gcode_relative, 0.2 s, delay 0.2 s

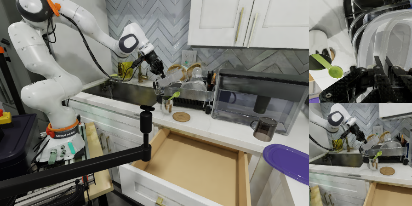R 579 6 429, 49 -28 -83, 78 56 28, 9. Camera 110 -771 664, 42 80 -42, 89 -46 0

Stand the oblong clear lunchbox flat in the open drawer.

G91 G1 X-17.1 Y6.7 Z32.3 A0.3 B0.3 C0.0 S0.0
